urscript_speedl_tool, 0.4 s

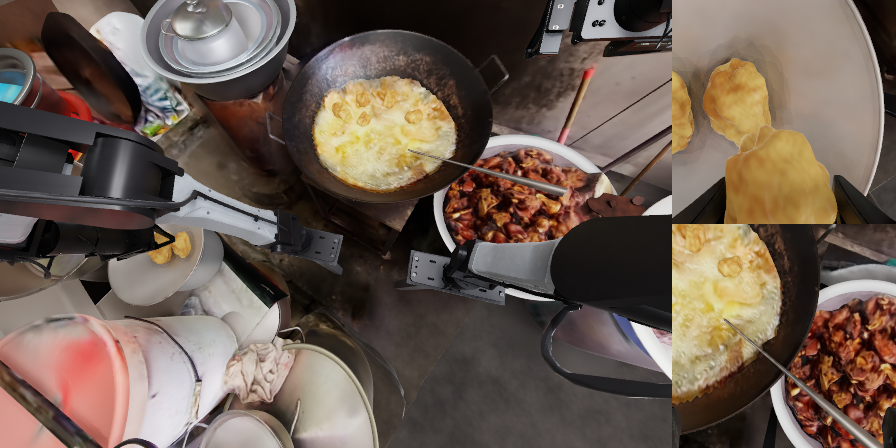R 300 256 326, 6 87 50, 99 0 -13, 98. L -494 465 118, 4 98 18, 97 -8 22, 49. Camera 798, -12 95 30, 99 12 0

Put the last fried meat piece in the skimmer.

speedl(in_tool([0.000, 0.000, 0.000, 0.00, 0.00, 0.00]), a=5) # right
rq_move(0) # right
speedl(in_tool([-0.086, -0.059, 0.042, 0.03, 0.01, -0.06]), a=5) # left
rq_move(136) # left
